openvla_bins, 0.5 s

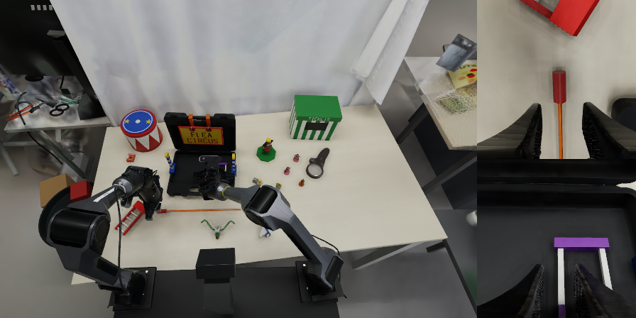R -96 47 1067, 3 -24 97, 100 2 -3, 24. L -302 169 931, -1 54 84, -3 -84 54, 34. Camera 950, 0 -54 -84

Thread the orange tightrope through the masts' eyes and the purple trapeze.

128 128 130 128 128 128 56 128 128 128 128 128 128 89
